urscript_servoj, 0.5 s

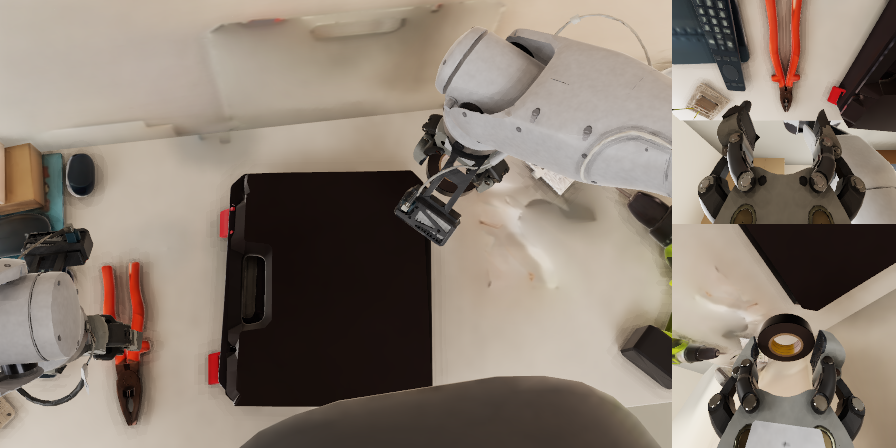R joints 21 -68 -44 -77 -71 -57 -2, 470 -164 120, -1 1 -100, 69 73 0, 76. L joints -44 -43 72 -120 -51 31 -24, 298 289 124, 0 0 -100, 0 -100 0, 79. Camera 189 20 1020, 24 -3 -97, -11 -99 0
servoj([0.3682, -1.1911, -0.7641, -1.3383, -1.2335, -0.9955, -0.0387]) # right
rq_move(93) # right
servoj([-0.7624, -0.7520, 1.2573, -2.0914, -0.8892, 0.5349, -0.4229]) # left
rq_move(87) # left

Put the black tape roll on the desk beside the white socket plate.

servoj([0.3274, -1.2727, -0.9189, -1.0633, -1.4433, -0.9059, -0.4053]) # right
rq_move(179) # right
